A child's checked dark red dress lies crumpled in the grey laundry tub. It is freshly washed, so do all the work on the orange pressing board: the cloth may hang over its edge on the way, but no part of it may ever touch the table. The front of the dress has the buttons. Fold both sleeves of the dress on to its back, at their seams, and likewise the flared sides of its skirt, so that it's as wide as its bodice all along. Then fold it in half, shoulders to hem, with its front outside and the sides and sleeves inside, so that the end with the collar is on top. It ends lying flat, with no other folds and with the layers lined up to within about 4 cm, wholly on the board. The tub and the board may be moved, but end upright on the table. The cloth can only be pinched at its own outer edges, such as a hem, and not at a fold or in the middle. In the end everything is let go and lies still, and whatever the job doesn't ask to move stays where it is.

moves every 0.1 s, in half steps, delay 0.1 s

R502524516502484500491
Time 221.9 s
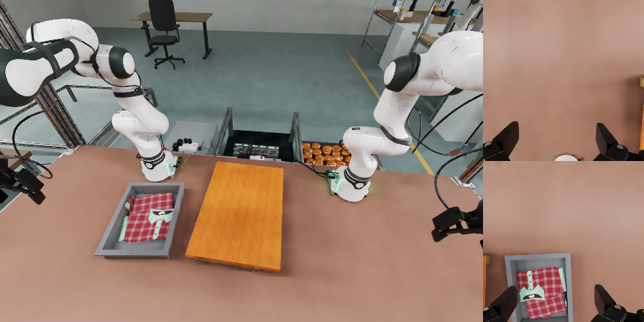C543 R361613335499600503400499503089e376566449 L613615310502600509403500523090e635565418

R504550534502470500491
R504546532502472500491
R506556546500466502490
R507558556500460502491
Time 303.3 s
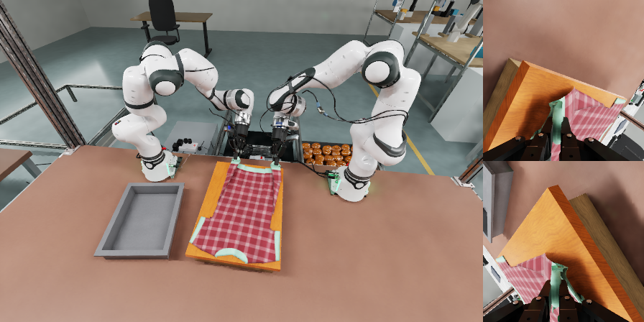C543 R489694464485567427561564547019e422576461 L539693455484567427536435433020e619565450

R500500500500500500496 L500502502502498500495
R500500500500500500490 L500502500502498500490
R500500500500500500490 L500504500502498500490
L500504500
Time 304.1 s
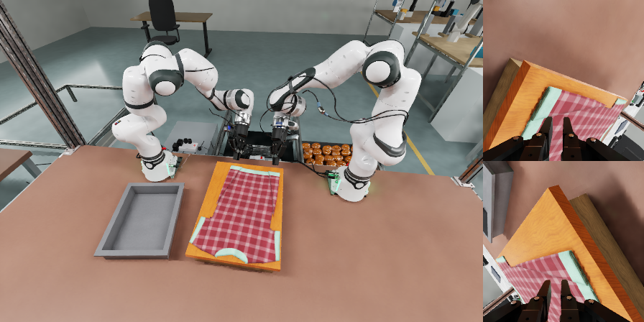C543 R489694464485567427561565547015e422576461 L539693455485567427537436433015e619565450

hold
hold
R500500500500500500516 L500500500500500500516
R500500500500500500516 L500500500500500500516
R500500500500500500515 L500500500500500500515
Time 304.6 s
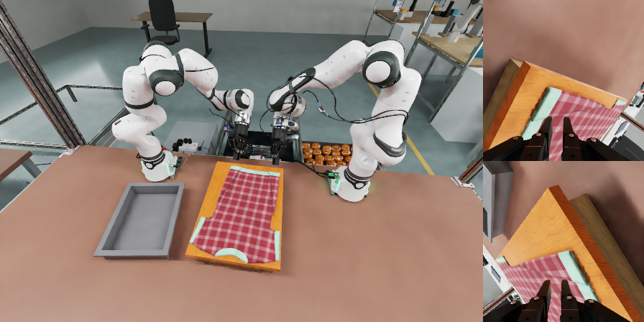C543 R489694464485567427561565547028e422576461 L539693455485567428537436433029e619565450

hold
hold
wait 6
R505470524 L505472524
R510442545 L508444545
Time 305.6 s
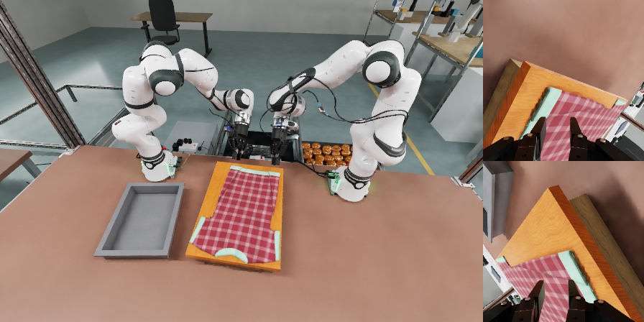C543 R489694464485567427561564547031e421575461 L540693455486568428537436433031e621565450

R504434534503512490500 L504434532505490507500
R495432511504526481500 L497432508506480517500
R485442476505536473504 L494444472509472523500
R479452450504542469500 L492458451513466525500
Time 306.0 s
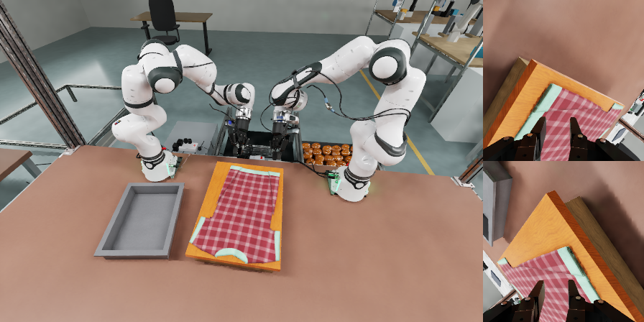C543 R490687468484570430568559543031e418573463 L540685458487570430546442433031e627564452

R476460439506544465507 L490472439517462526506
R471466435504544465500 L493480432518460528506
R470466437503544463505 L495482432518458528508
R470464439501542464500 L496482434518458530500
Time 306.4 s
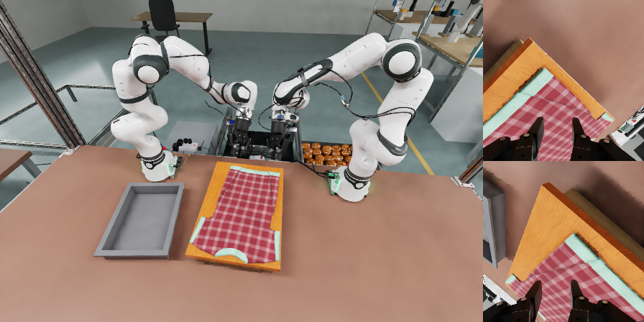C543 R488684459480576438584545529038e407567469 L538681449492576435566455439037e636563454

R470462439499542462500 L496482436516458530500
R471460435497542462500 L496482436516458530500
R473462433497544460500 L498484434516458528500
R475464431497544460500 L498488434518458528500
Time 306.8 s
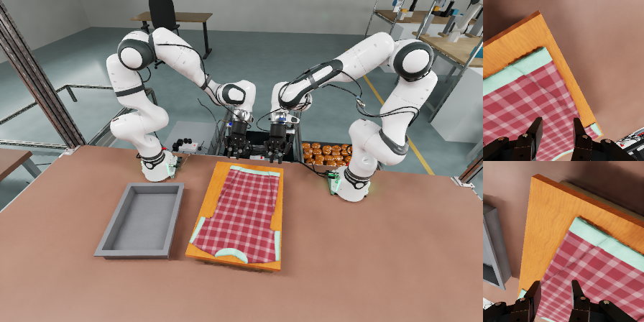C543 R485682451480581445595530511039e396564481 L536678440493581441583472452039e642564455

R477468432499546462505 L497492432517458526505
R479472434501546464505 L499494432515456524505
R479478434502548469505 L499498432513454521505
R481480434503550473500 L499500432512450517500
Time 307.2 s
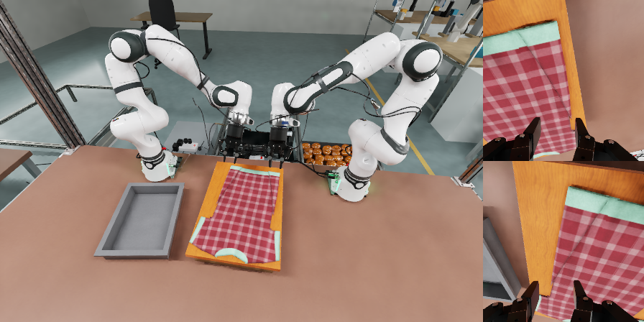C543 R481679440482584450598515489044e390564489 L535676429494585447594488469044e645564455

R482486436503552475500 L497506432512450513500
R484490438505554475500 L493508430511448511500
R486492437505554475500 L487510431511448511500
R488492437505554475500 L483514434513448510500
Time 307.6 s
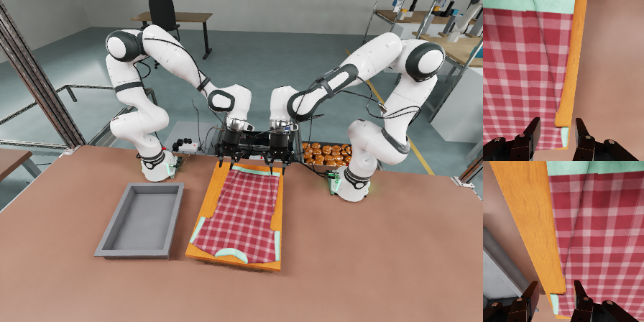C543 R477679430477587456593506464044e390564489 L535674418499587451600498493044e644564454

R488494437505554477500 L480520436515448508500
R490494439507554477500 L478526436517448508500
R494496438507554477500 L475530435519448508500
R498498440509554477500 L473534435519448508500
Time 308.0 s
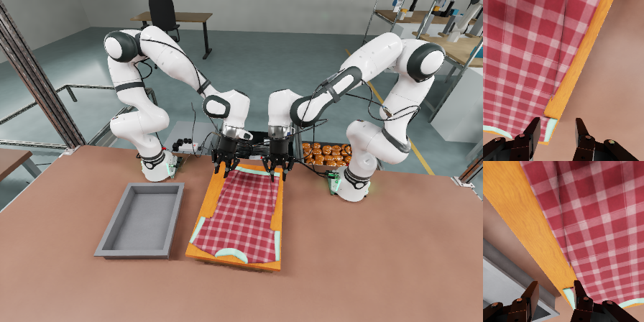C543 R472679419475589463581499441044e391564486 L535674407503590456598506518044e641563452

R500500439509554477500 L473534433519446508500
R502502439511554476500 L473534433517446506500
R504504439511554476500 L471534433517448506500
R506504437511554476500 L471534433519448506500
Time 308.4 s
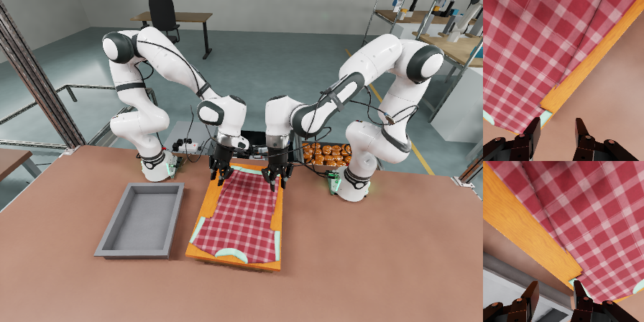C543 R468679408474592471563493422044e392563482 L533674396506593464590511543044e635563447

R506504437511554474500 L473534433519448506500
R506504435511554474500 L475534431519446506500
R505506433511554474500 L475536429519446506500
R505506431509554477500 L475540429519446506500
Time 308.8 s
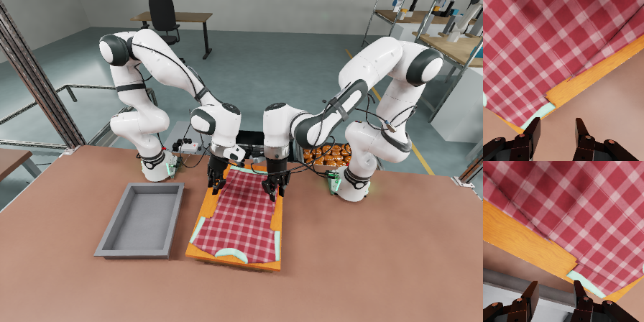C543 R465680398477595480540490409044e393563475 L531675385507596472575513565044e630563441

R505508429509554479500 L474544425517446504500
R505512427510556483500 L474546423516446502500
R504516425510556487500 L474550421516446496500
R504518421511556489500 L474554421515444492500
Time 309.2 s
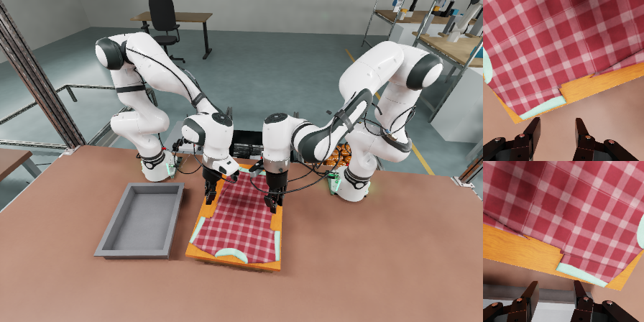C543 R461682387480597487514490401044e393564467 L529676373507598480555513583044e624564433

R499522417511556493500 L475558418515444490500
R495522412512556496500 L473560415515444488500
R492524406512556500500 L475564413515444488500
R492526404510556501500 L474564411515444488500
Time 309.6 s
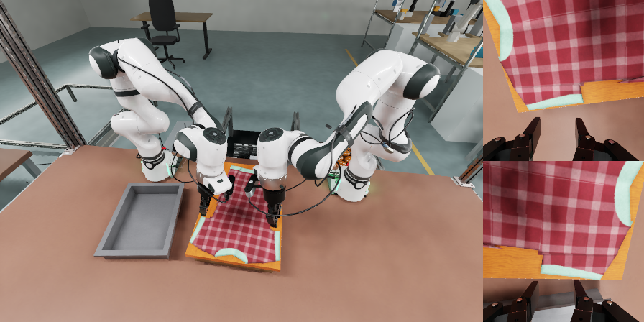C543 R458685376481598497486494401044e394566454 L527680361512598486531509595044e617567423

R499518430508540501500 L480558438513458488500
R500518436508536501500 L481556444511462489500
R499514442506534501500 L483554450511464489500
R497508442504534503500 L488550451511464489500
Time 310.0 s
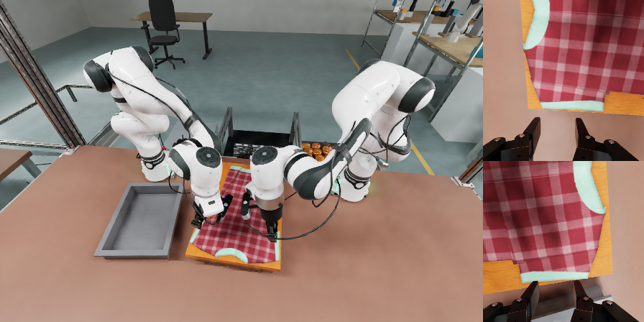C543 R457689367481598505466498406044e393570442 L525683351515599492512506599044e610572414

R498504454502526504500 L491546463511474491500
R499504458502522504500 L494548467509476491500
R499504464502520504500 L494548472509478489500
R500504466502518504500 L497546476509478489500
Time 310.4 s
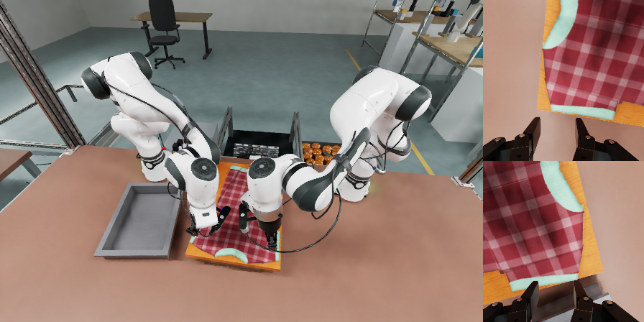C543 R455691361482598508455499411044e393573436 L523684345516599496501504600044e607575409

R500504466502518502500 L495546478509480489500
R500504468502516502500 L495546480509482489500
R500504470502514504500 L497546480509482489500
R500504472502514504500 L497546480509482491500
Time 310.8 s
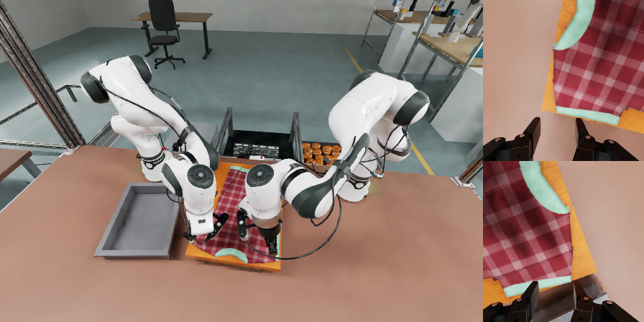C543 R454692358483598510449500414044e393574433 L523685342517599498494503600044e605577407

R501502474502514504500 L500546482509484491500
R503502479502510504500 L500546488507488491500
R504500483502508502500 L503544494507490489500
R504498487 L504542498507492489500
